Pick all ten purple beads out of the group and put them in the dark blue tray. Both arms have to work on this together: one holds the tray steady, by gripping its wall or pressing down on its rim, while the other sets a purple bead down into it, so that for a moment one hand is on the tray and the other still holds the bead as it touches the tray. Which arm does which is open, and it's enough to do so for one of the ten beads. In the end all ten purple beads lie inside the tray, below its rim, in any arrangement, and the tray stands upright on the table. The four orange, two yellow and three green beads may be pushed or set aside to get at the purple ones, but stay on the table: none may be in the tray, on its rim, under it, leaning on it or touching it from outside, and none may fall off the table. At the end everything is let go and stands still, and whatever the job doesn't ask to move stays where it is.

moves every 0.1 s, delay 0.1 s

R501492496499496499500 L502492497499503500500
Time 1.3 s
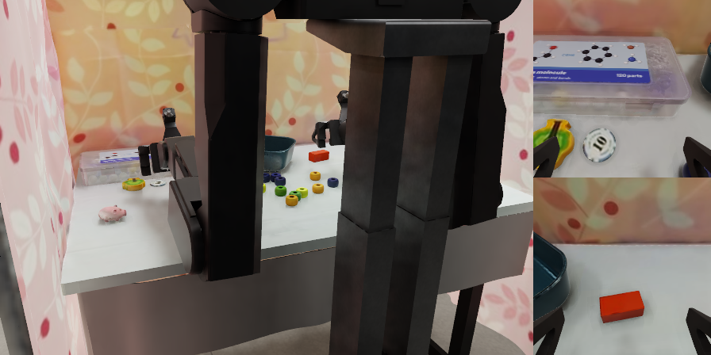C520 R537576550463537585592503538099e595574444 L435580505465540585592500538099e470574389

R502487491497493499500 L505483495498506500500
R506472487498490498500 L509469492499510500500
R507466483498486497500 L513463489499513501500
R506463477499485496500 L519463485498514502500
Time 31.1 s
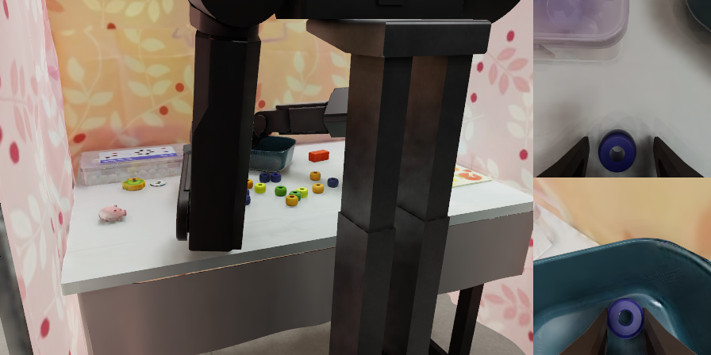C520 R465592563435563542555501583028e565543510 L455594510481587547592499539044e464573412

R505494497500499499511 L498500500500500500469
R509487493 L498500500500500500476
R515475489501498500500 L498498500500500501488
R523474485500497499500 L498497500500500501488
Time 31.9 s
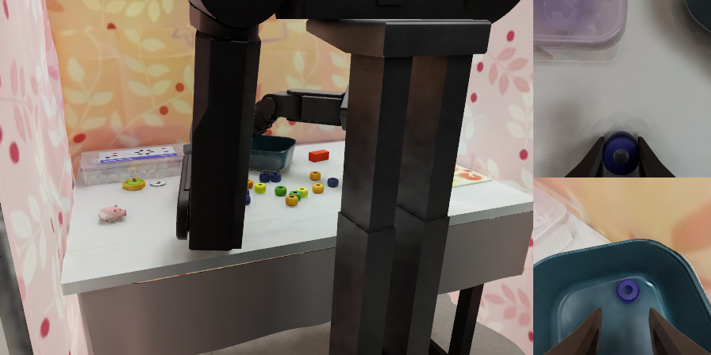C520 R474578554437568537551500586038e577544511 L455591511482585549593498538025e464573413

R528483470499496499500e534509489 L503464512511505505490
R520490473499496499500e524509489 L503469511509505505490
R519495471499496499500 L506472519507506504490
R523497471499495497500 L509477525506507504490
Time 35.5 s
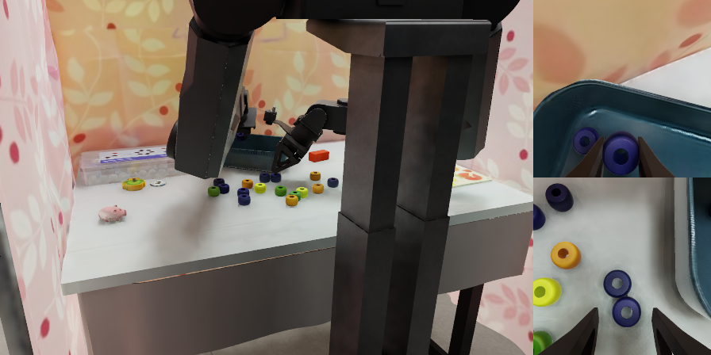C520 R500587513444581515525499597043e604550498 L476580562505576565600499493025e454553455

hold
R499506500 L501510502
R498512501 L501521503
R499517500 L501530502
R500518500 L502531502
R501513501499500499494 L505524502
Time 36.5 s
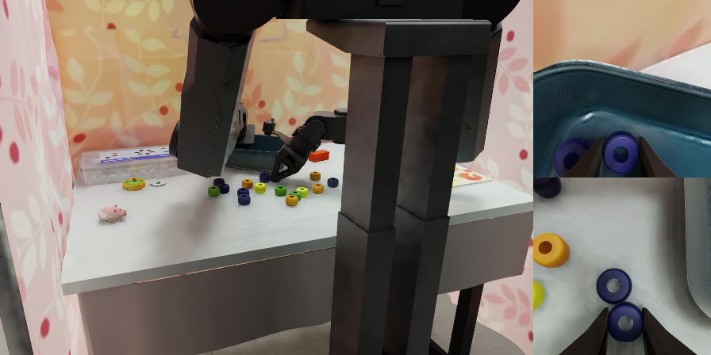C520 R499594514444581515525499597026e604551497 L474592564505575565600499494038e455553456

R500497500500500500487 L504481487500499500500e492504491
R502491499500499500487 L501471480502499502500
R505485499 L499470475502497500500
R506481500 L501478472
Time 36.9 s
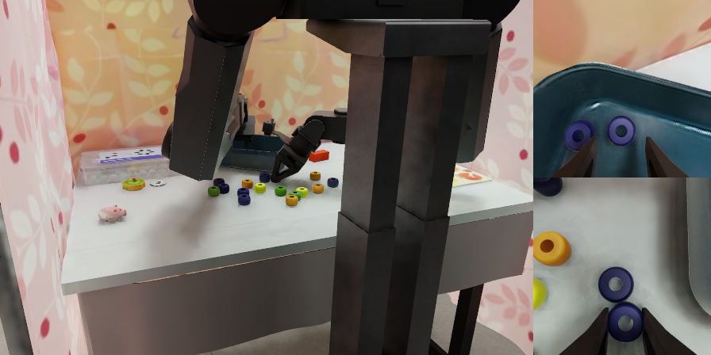C520 R499593512445582514525500597026e604551497 L474584557502577564600499497038e452554452

R508475503501497501490 L499479471503497500500
R511470507501497500490 L494479469503495501500
R511466512502497500490 L497482465503496500500
R504470513503498502490 L498488478503497500500
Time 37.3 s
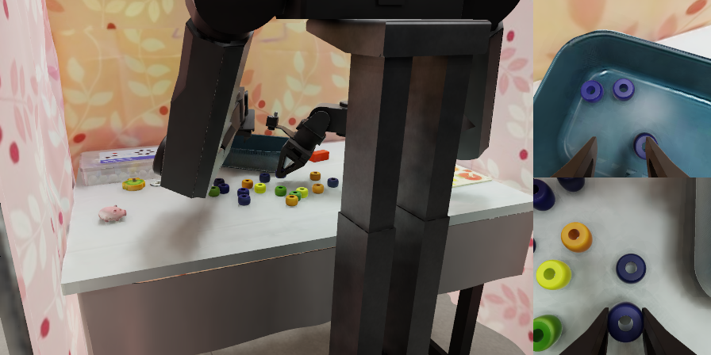C520 R503587510446583509520503598026e606548499 L473578545499576565600500502038e450559443

R500470519504496501490 L497490477503497499505
R501471520502493499490 L494492469502495500504
R500465531504494500490e500478521 L493493461502495500500
R502475527504498500490e501485513 L496497474501497500500
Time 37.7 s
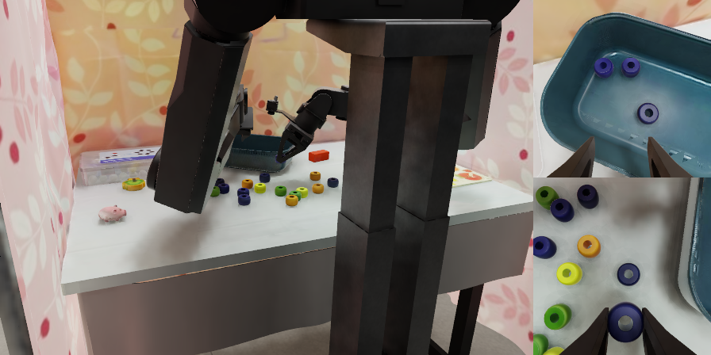C520 R501577514444583504510502600026e606543504 L472576534496575565600499507041e449563434

R498487528503497499490 L495494476502496500500
R493492530501493498490 L494496469502495500500
R488489541502494498490 L492496462502495500500
R490490530502498499490 L495502472500496500500
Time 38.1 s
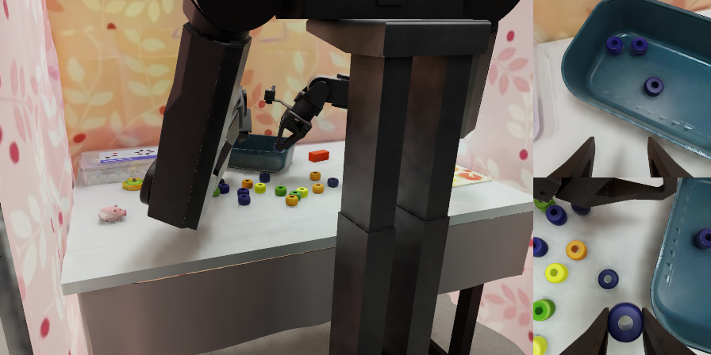C520 R500574523446584500500501600026e603539509 L470575523492575566599499512041e449566424

R487494526502497500490 L495498475501496500505
R485497525501492499490 L493498469501494500505
R482496535501494498490 L491498462502494500500
R487491531 L495504472500496500500
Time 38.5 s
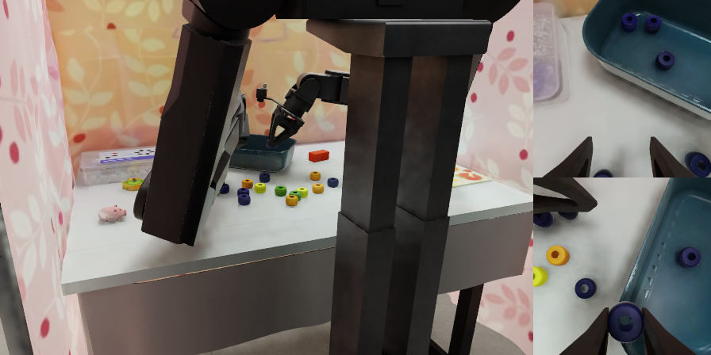C520 R494574530447585494490500600026e596534515 L468576512489575566598499518045e449568415

R491497525501498499490 L494506480499496500500
R490502520501494498490 L494508483498495499500
R487500523501496498490 L492509481498495500500
R488494523502497499490 L494513481497496500500
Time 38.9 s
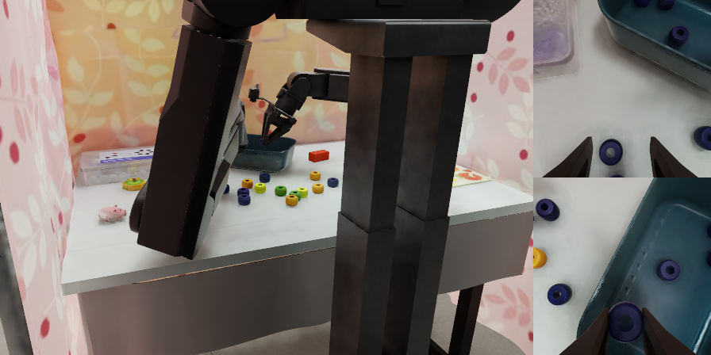C520 R490576536450586491483501599026e589531519 L467580505487577563598499522045e450569407

R495495518 L494507488499497500500
R497499512501500498490 L495505496499497500500
R498500507502499498490 L496506498498497500500
R496499506 L496508499
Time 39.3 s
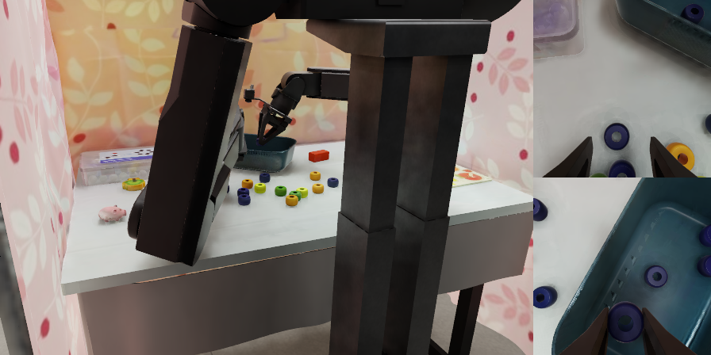C520 R489579539452587490482501598026e585529521 L466582503486578561597499524045e451569404

R496496506502499500490 L496509500498498500500
R497497507502498499490 L497509500497498500500
R497498507 L498509501498498499500
R496496508502500499490 L499509501498498499500
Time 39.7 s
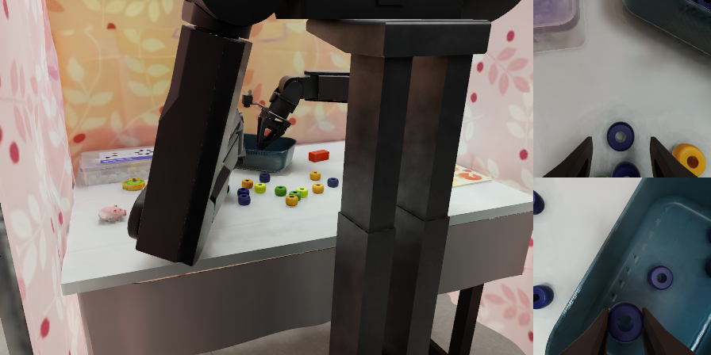C520 R489581538454588489479501598026e583529521 L465586502485580558597500525045e451569404

R497494507 L500505500
R497492507 L500502500
R498490507
R498490507
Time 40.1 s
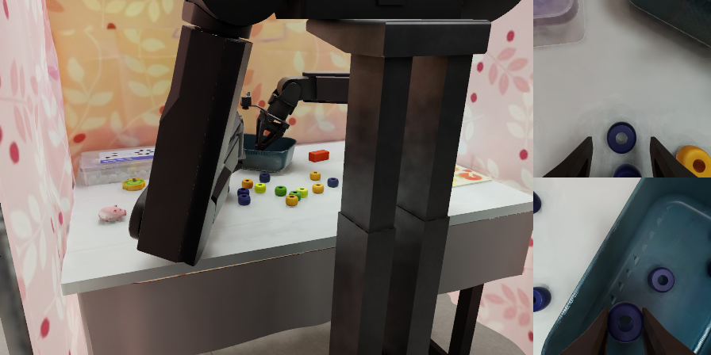C520 R488581539455588489479501598026e582528521 L465587502485580557597500525045e451570404

R498492506
R499497502
hold
hold
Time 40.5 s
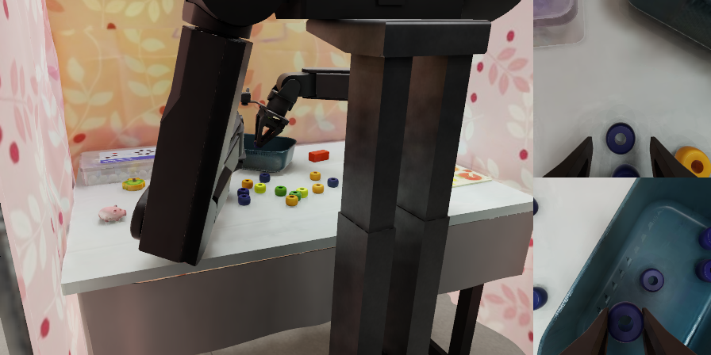C520 R488579540454588491479500598026e582527522 L466587503485580558597500526045e452570404

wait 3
R500512500 L500506502
R499523500500500499490 L500513503499500500500
R500532497 L500517502498500499500
R498533495499500498490 L500517502
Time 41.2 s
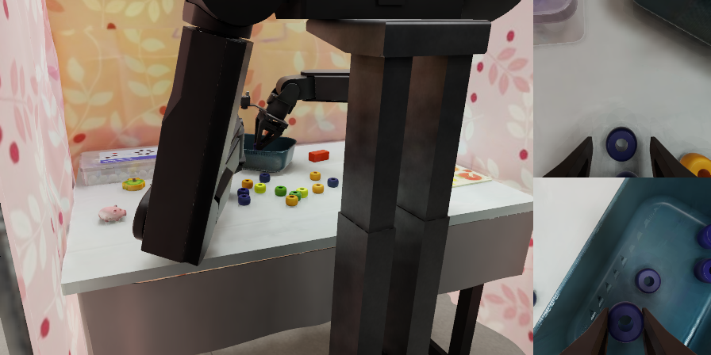C520 R487584542454588493479497598026e580528521 L465591504484581557596500527045e452570404

R500530493 L500512501498500499492
R502526492497500498490 L501508500498500499492
R502517494498500498514 L502502501500501499470
R502511495499500499514 L502501500500501499475
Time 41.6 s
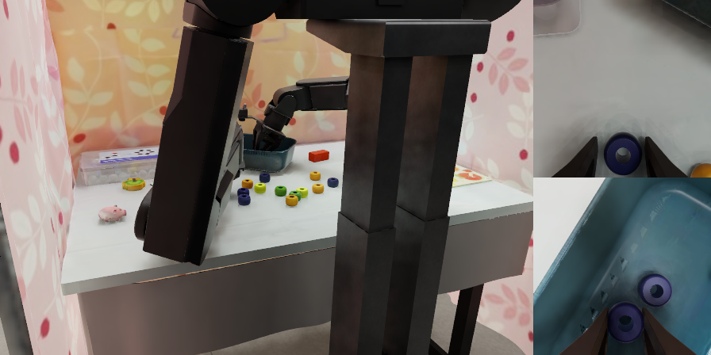C520 R486591542455589492479498598028e578529521 L465594504485582556596500527026e453570405

R503498494499501501511 L501498500500500500488
R505487494498502502500 L501496500500500500487
R510472491498503505500 L502485502503502500487
R517462496499506505500 L502474503506504501490
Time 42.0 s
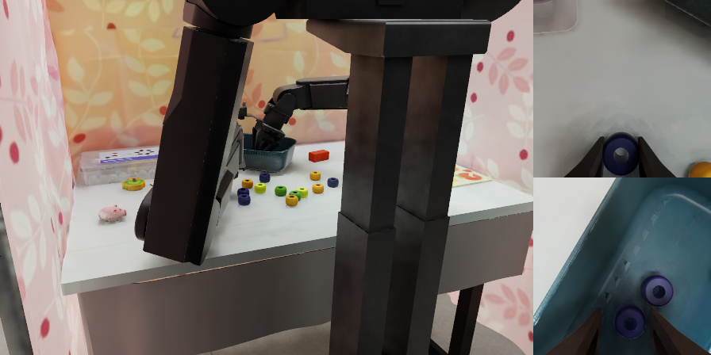C520 R486585541454588492482499598038e582530520 L465593504485582555596499527026e452570406

R528463490499509506500 L503459514508508502490
R533467483499511507500e552514481 L503451523509511503490
R532485472499509505505e547520476 L503457533508511502490
R525497470499509504505 L506472533504511501490
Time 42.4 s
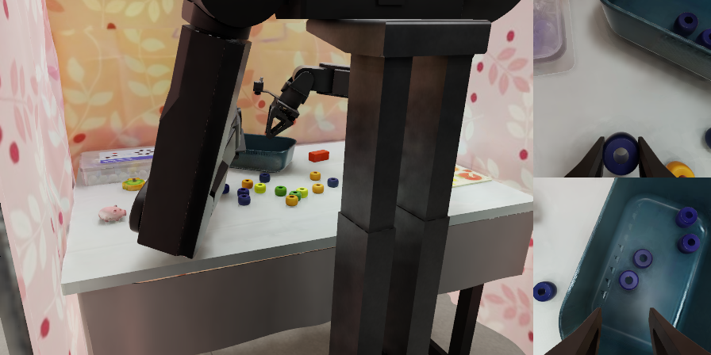C520 R497572539446584501501499600040e596532516 L467578512491576564599499515026e448568411

R522500470500508502500 L508483532501511501490
R515500479500504501500 L504493520499506501490
R507500478500505501500 L507497522499506500490
R500500474500509502500 L512500530498510500490
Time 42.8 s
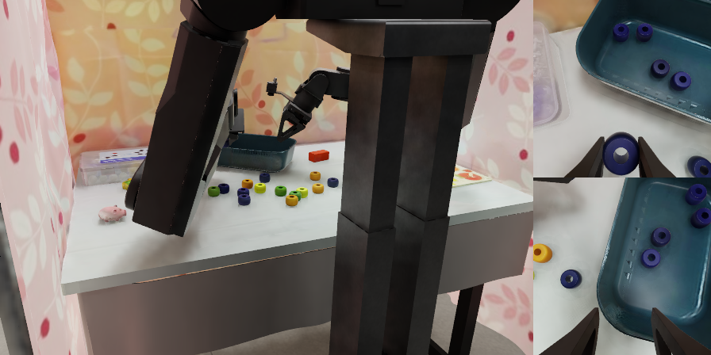C520 R503572533447584509513498599042e605538509 L469573522498576565600499504026e444564423

R497501459499507503500 L511501537497510500490
R496502467499503502500 L504496526499506500490
R488501468499502503505 L505501523498506501490
R486505471500507502505 L509505528496509501490
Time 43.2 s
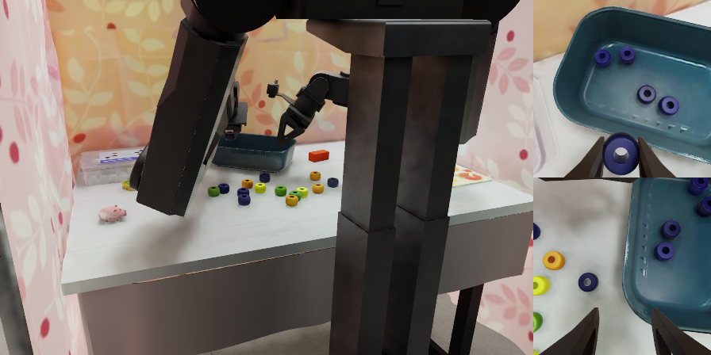C520 R502572525447583517525497597044e604544504 L471572533505577564600499492026e443560435

R482509459498507503500 L510506535495510501490
R487509465497502502500 L505498527498506501490
R491513478497500502500 L504503522497505501490
R496519492499503501500 L507509521496508501490
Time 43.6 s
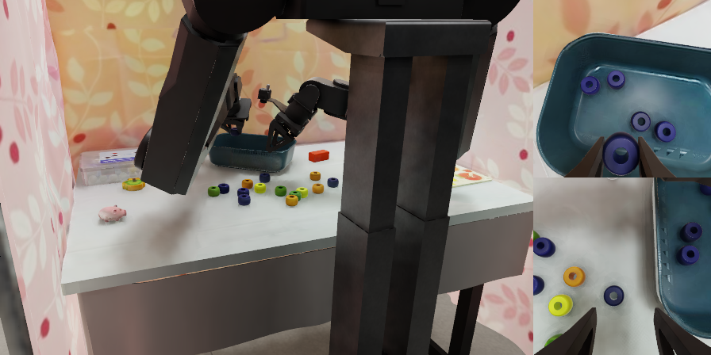C520 R496574515445581519531498595046e599551499 L474572545511579560598500482026e443554445

R497524491499503500500 L508511522496507501490
R497525490497503499500 L504502521498505501490
R498520492498502499500 L504502515498505500490
R498517495499502500500 L504508509497504500490
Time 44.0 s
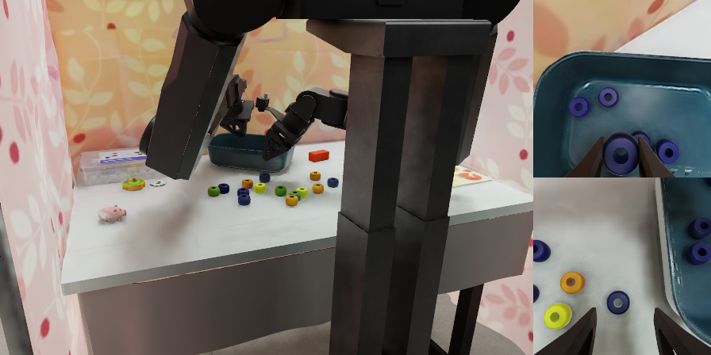C520 R494580514445581522535498594046e598554497 L476574552516582555596499474026e444550452

R500516495 L503510505497503501490
R501516494 L503509503498503501490
R501514494 L503507503499503501490
R500514495 L503506503498503500490
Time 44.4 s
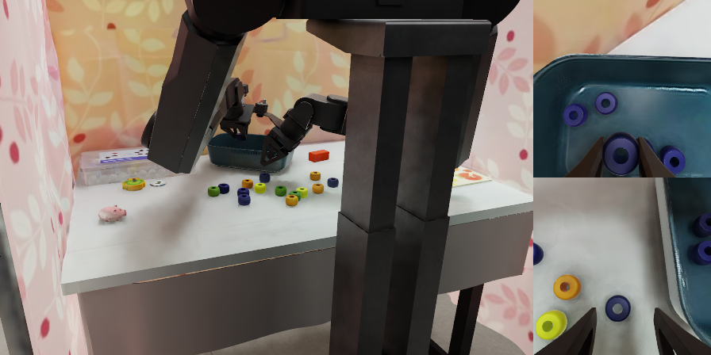C520 R494583515445580523537498593046e597555496 L476578554516584552596500471026e444548455

R500514494498501499500 L504506503498503500490
R501513494 L503505503
R501510493 L503503502
R502508494 L502500501
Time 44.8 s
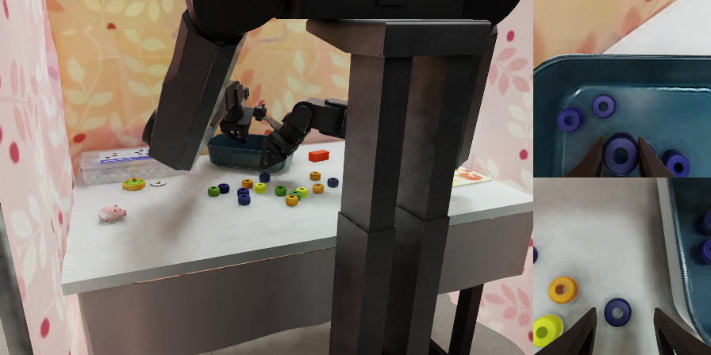C520 R493585515446581523537499593046e596555495 L477581555517585550595499469026e444547456

R502507494 L503498501
R502507494 L503498501
R501506495 L503498501
R500502498 L503498501
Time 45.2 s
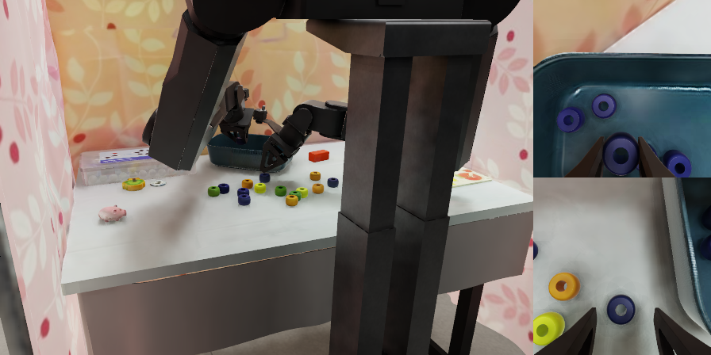C520 R494587513446581522538499593046e597556494 L477581555517585550595499469026e444547456

L502498501
L502499501
L501499500
hold
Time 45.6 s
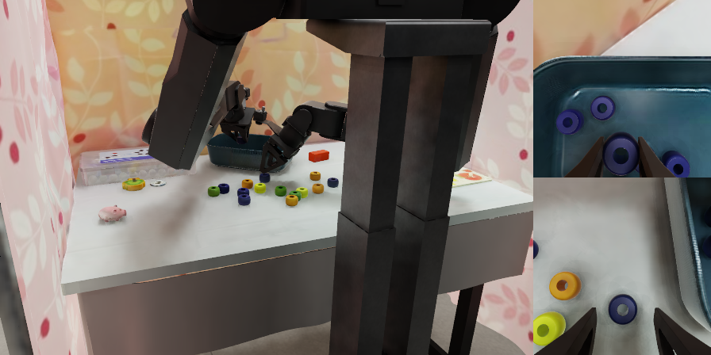C520 R493587513446581522538500593046e596556494 L477580555518585550595499468026e444547456

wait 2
R498506500
R496512499
R497518499 L505510502
R498519498 L510521504
R500514500500500499491 L510530504
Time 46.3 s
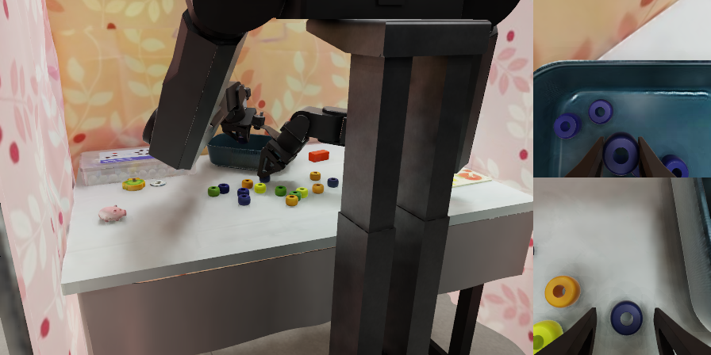C520 R492592513446581522538500593046e595557493 L480582556519583552595499468026e445547457

R500508501500500500491 L506532503
R500503501500500500470 L499527500497499502490
R501502500500500499475 L498522499497500502490
R500499500500500499487 L498513499499500501514
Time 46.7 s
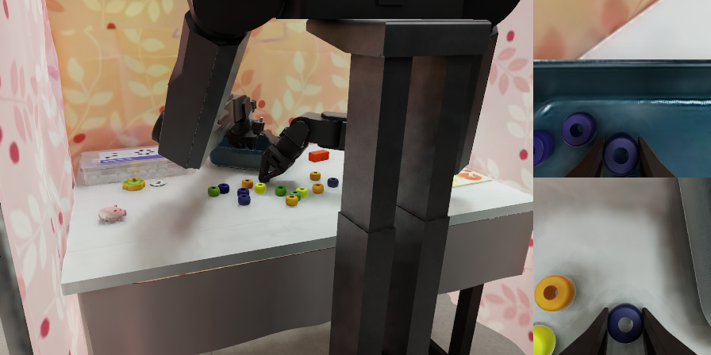C520 R492594513445581522538500593026e595557493 L482591558519584551595498467026e448547459

R500498500500500500487 L498508499499499501514
R505487499500499500487 L496493495501498501511
R510477498 L495482490501497501500
R517461502501498501490 L495463482505496500500
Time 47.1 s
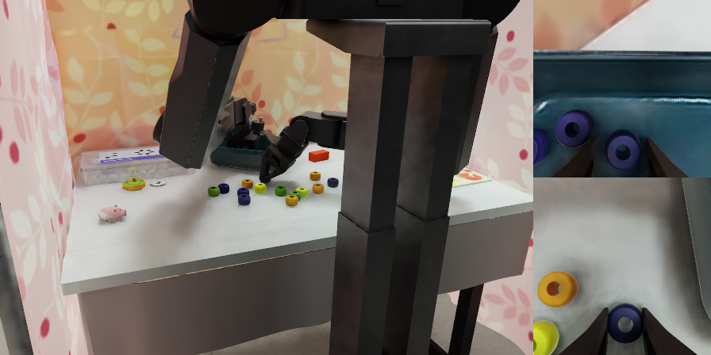C520 R493591511447582521537500593026e597556493 L482588557518585550595499469038e448549457

R526452507501497501490 L490458474506493499500
R528455520503496501490 L491469467506493500500
R524461529504496502490 L496479466505494500500
R523466534504498501490 L500486463504494499500
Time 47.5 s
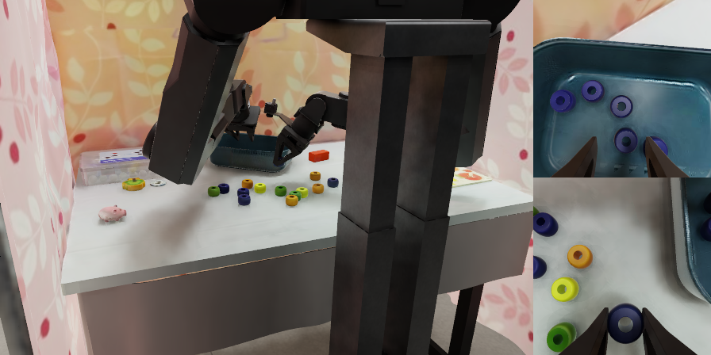C520 R502579513446583515531503595026e605551496 L480576545513582556598499478038e445554447

R522477536504498500490 L498492462504494500500
R520484539504497500490 L497495462504494500500
R520490544503498499490 L497498461503493500500
R517494537503501498490 L497499474502495500500
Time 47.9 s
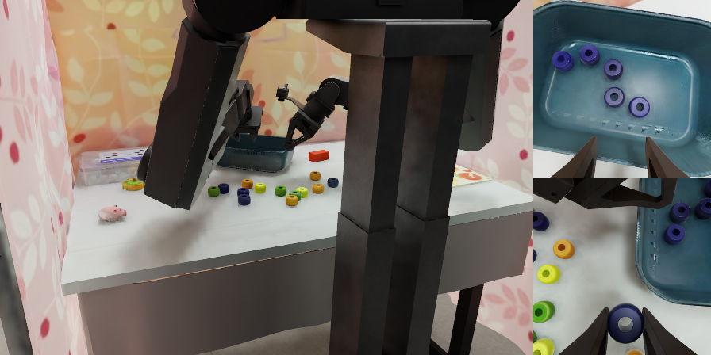C520 R509574522444582511523502597026e611543501 L481575531509580560599499487038e446561435

R506495537502500498490 L498498474502496500505
R494494535501496499490 L494499468502493501505
R492493547503498499490e483488519 L496497461503493501500
R493493532e487494512 L498503471501496500500e496505475
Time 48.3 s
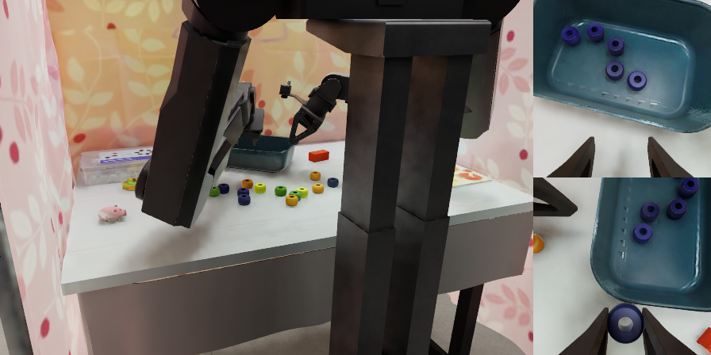C520 R509574535446583510518500598026e610539506 L481575520504578562600499495042e447565426

R482496519500500500490 L499499473501497500500e495503477
R472494516501497500490 L497497468502495501500
R461490520501497501490 L500497461503494501500
R475492515 L502505469500497500500
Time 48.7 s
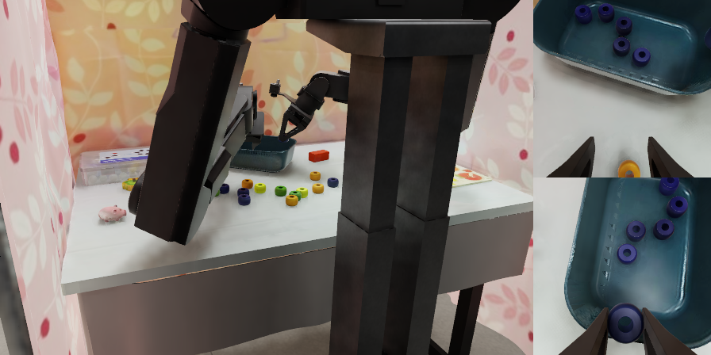C520 R499573540445583508516501599026e602538510 L481574508500577564600499502042e448567415

R478496513501499499490 L500501473501496501500
R473497512501498499490 L497498468502494501500
R461493512502497500490 L502499459502495500500
R472491509502498501490 L501503469500496501500
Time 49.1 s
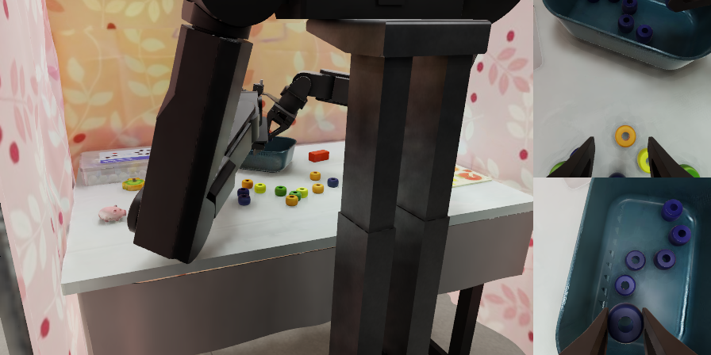C520 R488574541446584506512501599026e591538514 L481575497494575565600500509042e451569404

R478496511501499500490 L502500473501497500505
R477501513501498498490 L498497469503494501505
R467500513502497499490 L501500459502494500500
R474493509 L502503469499497500500
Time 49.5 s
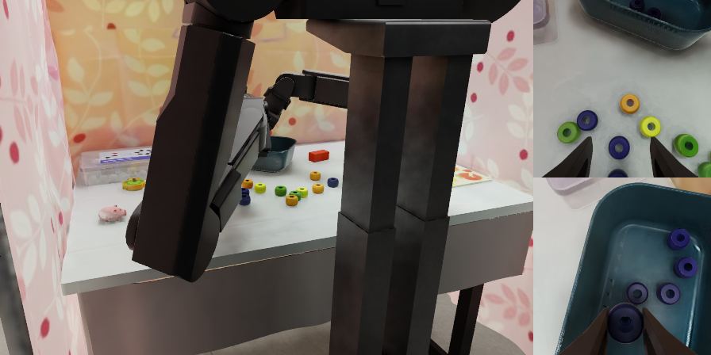C520 R478576543446584503508501600026e581536516 L482575485490574567599499516045e454570393

R489500509 L499508481498496500500
R498507510501500499490 L495513487498494501500
R499510510501499498490 L498518484496495500500
R495505507 L498519483495495501500
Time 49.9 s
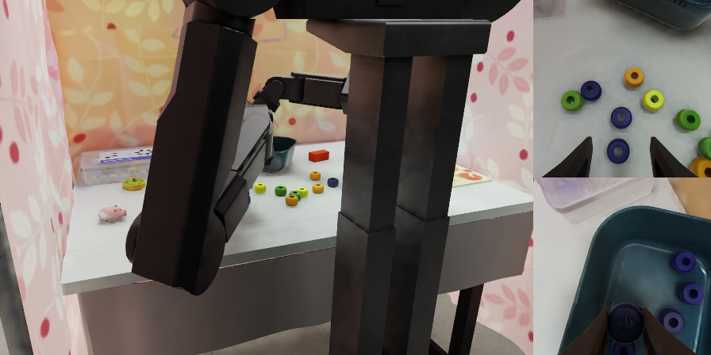C520 R475580543446584502506501600026e575536517 L482578479488576564598498521045e457570385

R495497507 L497512491497496501500
R497492508 L499511497497498500500
R498491508 L498511499497498500500
R498491508 L497512500497498500500e508502497
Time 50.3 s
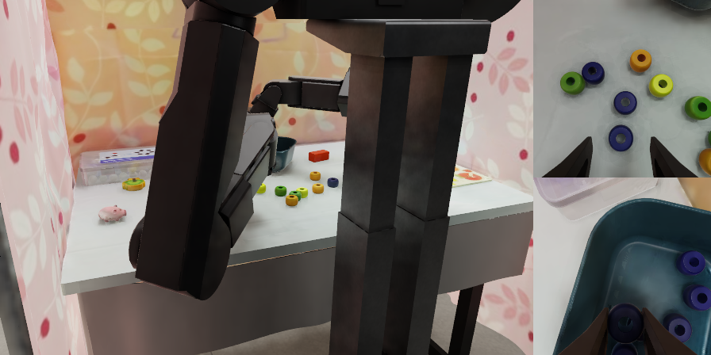C520 R474581544447585502506501600026e574535517 L482582477485578561597500524045e459570382

R498493505 L498511500497498500500e509502497
R499497502 L497511499497497499500
L497512498497498500500
L496512498497498500500
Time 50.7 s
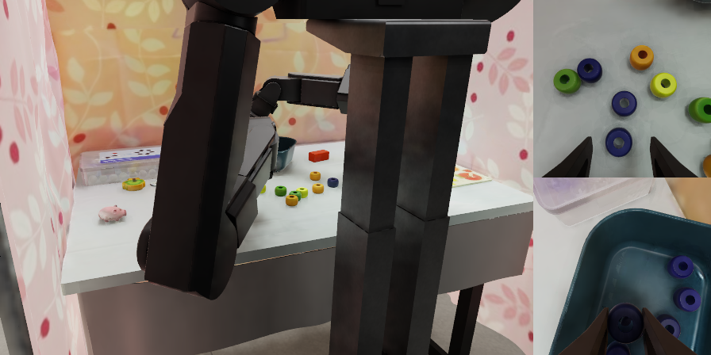C520 R474579545446584503506500600026e573534518 L482585478485579559597499525045e461570383

L497508498498498500500
L497505498
L496503498
L496503498
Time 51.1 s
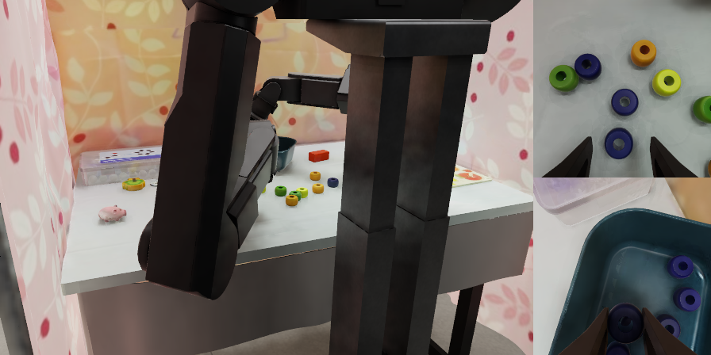C520 R474579545446584503506500600026e573534518 L482586478485580559597499525045e461570383

L497503498
L497504498
L498503498
L499502498
hold
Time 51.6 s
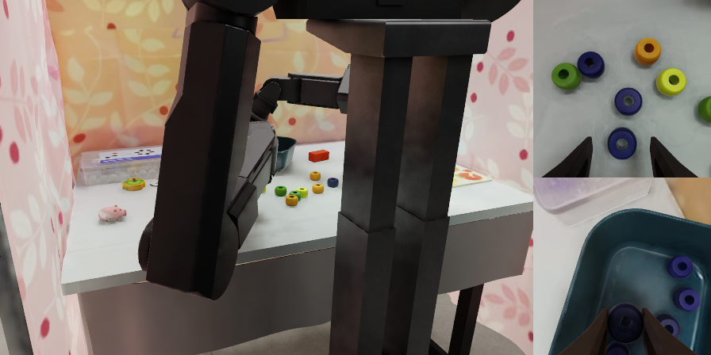C520 R474579545446584503506500600026e572534518 L482587478485580558597500526045e461570382

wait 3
R494511504 L500506501499500500500
R488521508 L501512501498500500500
R489530506 L502517501
R493532505 L502517501498500499500
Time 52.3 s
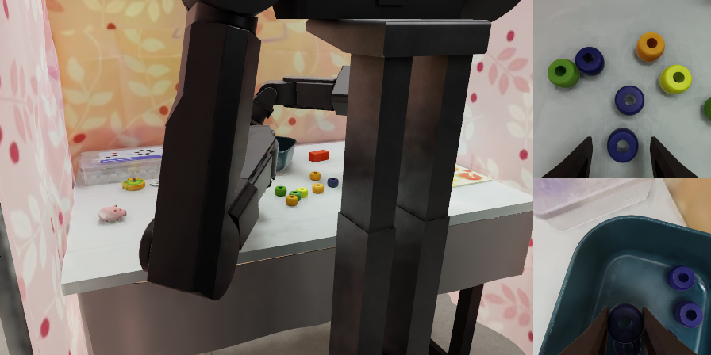C520 R469585547445583504505499600026e568534518 L482590478484580557596500526045e461570382

R498527504 L501513499498500499492
R501520503 L500508499499500500492
R501509502499500500514 L501503500499500499470
R501504501499500500514 L501501500499500499475
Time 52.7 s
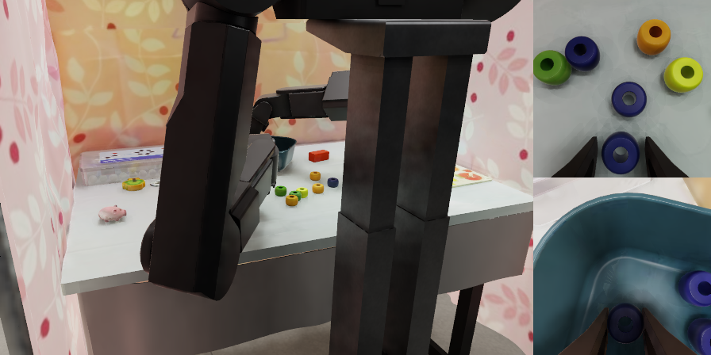C520 R468593548446584503505500600028e564534517 L482594478485581556596500526026e462571382

R506492500500503499511 L500498500500500500487
R509480498500504500500 L501496500500500500487
R516463491500506504500 L500485502503501500487
R528457492500510503500 L500473506506502501490
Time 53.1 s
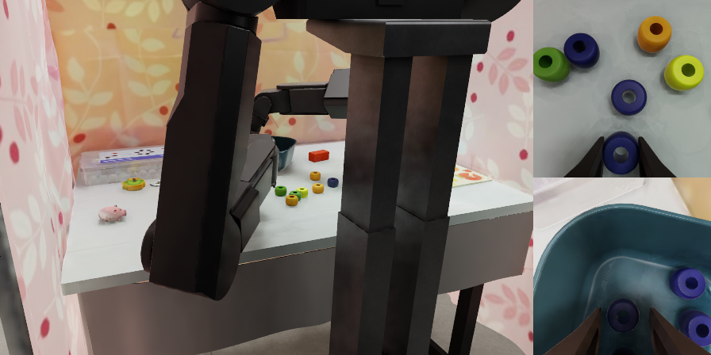C520 R470584549448585508513498599038e568535517 L482594478485582555596500527026e462571383

R534472481499509503500 L498465515507503502490
R531486474499508503500 L497464522507504501490
R530493469499507502500e535527476 L495462528508504502490
R532497470500508502500e534527474 L495469532506505502490
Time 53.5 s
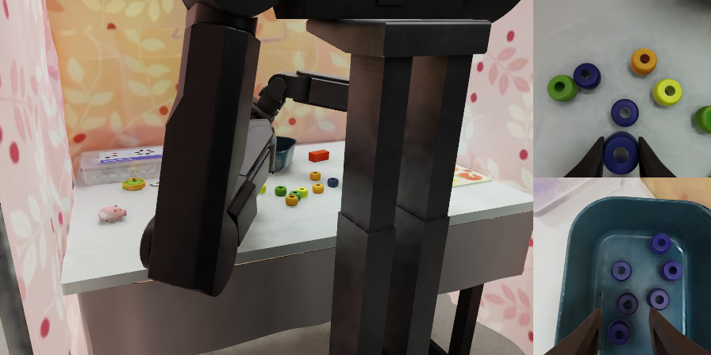C520 R483576543449585516528498596038e582541513 L481583483486579560597500523026e460571388

R532499471499509503500 L495476536505505501490e495503534
R534501471500509501500 L494480538504504500490e496502536
R524501480500505501500 L495489524
R522501478499504502505 L495493525500502501490
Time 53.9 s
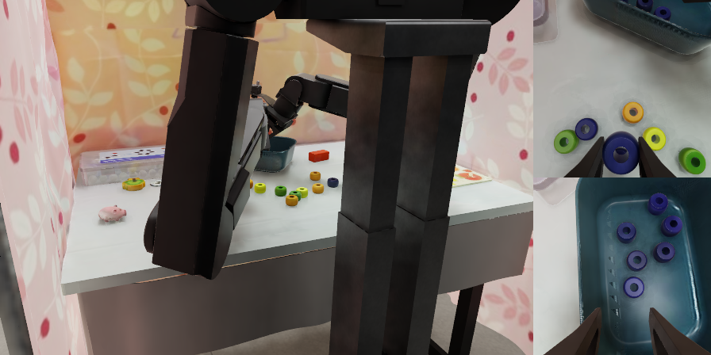C520 R493575535450583523540499592038e592548504 L479575496489575565598499518026e458572400

R529501479500509501505 L495495531499504500490
R537503472499509500500 L492492541500504501490
R526505476498505500500 L491492528
R523500480500505501500 L495497526499502500490
